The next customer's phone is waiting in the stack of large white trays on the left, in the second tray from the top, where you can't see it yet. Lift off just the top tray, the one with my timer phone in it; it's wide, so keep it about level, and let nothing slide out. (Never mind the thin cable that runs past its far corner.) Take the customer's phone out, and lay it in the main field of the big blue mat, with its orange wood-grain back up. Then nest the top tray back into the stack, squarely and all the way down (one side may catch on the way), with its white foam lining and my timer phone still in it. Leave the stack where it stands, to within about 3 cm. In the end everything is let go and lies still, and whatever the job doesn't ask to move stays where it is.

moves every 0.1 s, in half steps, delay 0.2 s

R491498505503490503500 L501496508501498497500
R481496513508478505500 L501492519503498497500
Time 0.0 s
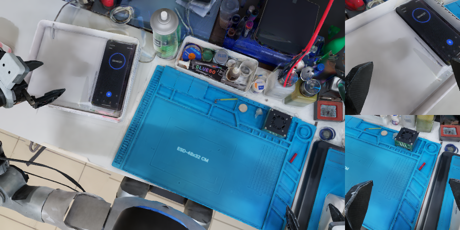C581 R571648223498560580600502501083e557643160 L432654294562560550565496424082e413644233

R464494524516460509500 L502486535505494492500
R452492531521448511500 L503482548507492491500
R434490540523436515500 L503480554508490488500e508468522
R422490544523430517500 L502482557508490488500e510464522
R408490545522428519500 L504480552508492486500
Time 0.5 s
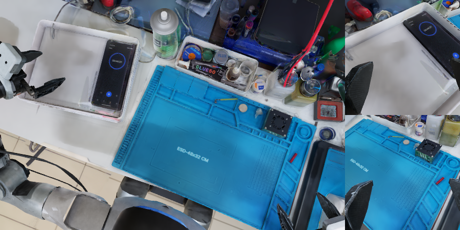C581 R564647228473551582596508527083e558645162 L433651301563554555568495427082e414642237

R395492543521428522500 L503482548508492486500
R384492543518432519493e530496546 L500488540505494490500
R377494543515436518493e533486554 L500494534504494492500
R374494540510444515489 L498494529504494494500
R373494539506450515492 L499500526502494495500
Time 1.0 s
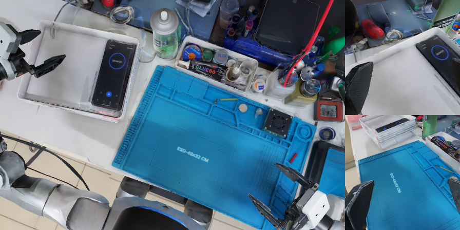C581 R544644238429531563569511572078e564647171 L434646312565545562571494430082e416635241

R380498534500462511488 L497496527502494495500
R387502529497470510491 L495500526500494496500
R396506524494478507488 L493506526497492499500
R400510524491482505492 L491510529497492499500
R396516526487486500488 L495502532499492498500
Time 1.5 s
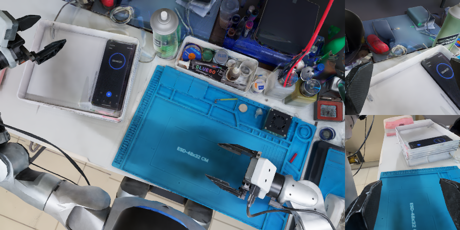C581 R518642247411524539542508591060e570641188 L435642318566536566573493432082e419634246

R393524527482490496491 L493500533501492497500
R385532530481492488488 L491500529499492498500
R382534533481494484492 L493502526499494498500
R381538540485498478488 L495502521
R383542546486502473491 L497504514501496502500
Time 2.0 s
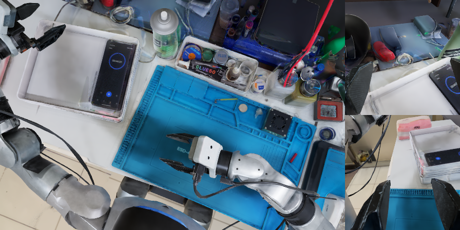C581 R492643253407527526530512595041e568642214 L435639325564531570576491435082e423635253

R385544553491502469488e385484611 L496506508
R389546556494502466492e373480590 L503504503
R402550564501498463494 L507492502
R413548571508498463500 L506496500
R431544568509494467500 L506492500
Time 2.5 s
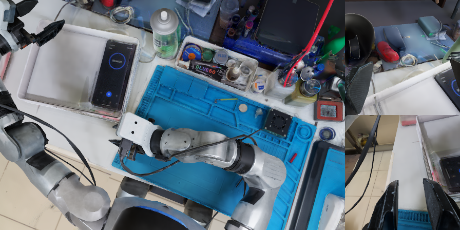C581 R464652262414547518528515595024e545640241 L434641328562532572577491437082e425635255

R444540561511492472500 L506494500
R461528551512490481500 L504496500
R472518545512492485500
R480508533511492489500
R486502525510494492500
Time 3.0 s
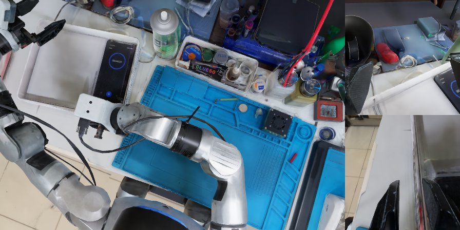C581 R449663272425564515523505597023e523632246 L435640328563531571577491437082e425635255

R493496515507496497500
R495492508506498500500
R494488502504498500500
R493488498
R493488498504496500500
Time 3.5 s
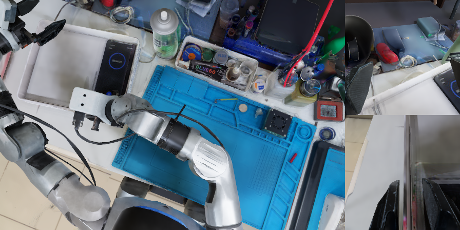C581 R447666276427567514521502598023e517631245 L435640328563531571577491436082e425635255

R493488498504496500500
R496490500
R498494501
R498496501
hold
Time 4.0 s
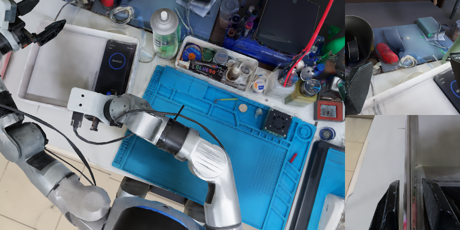C581 R447665276427567514520501598023e517630245 L435640328563531571577491436082e425635255

hold
hold
hold
R495508498
R488516496
R486526497
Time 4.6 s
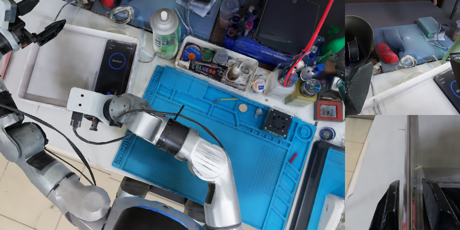C581 R446664276427567514519500598023e516630245 L435640328563531571577491436082e425635255

R491530499
R497532503
R501532502
R501530502
R503528501
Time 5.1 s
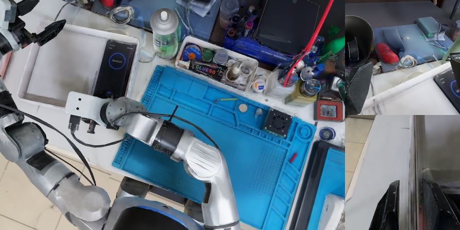C581 R444669275427566514519501598023e515633245 L435640328563531571577491436082e425635255

R503518501
R502512499
R504510499
R504510499
R504510499
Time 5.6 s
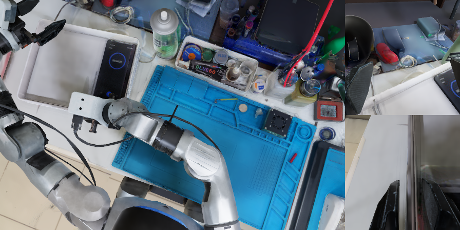C581 R444672276426566514519500598022e515635245 L435640328563531571577491436082e425635255

R504510499
R502508499
R502506499
R503504501
R502504499
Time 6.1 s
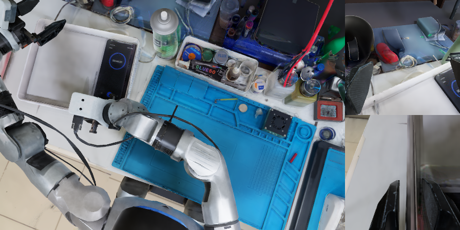C581 R444672276426566515519500598022e515635245 L435640328563531571577491436082e425635255

R502504499
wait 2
R502494499
R502484499
R502484499499502498478
R500486500500502500478
R496486500500500504491
R496488500498500505493
R496488500498500505493
R496488500500500504493
